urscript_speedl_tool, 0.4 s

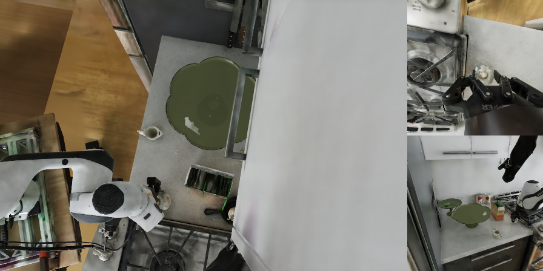R -146 1038 -24, 20 98 -3, 6 2 100, 58. Camera 1071, 0 98 19, 100 0 0

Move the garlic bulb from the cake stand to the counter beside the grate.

speedl(in_tool([0.002, 0.000, 0.006, 0.00, 0.00, 0.00]), a=5)
rq_move(203)
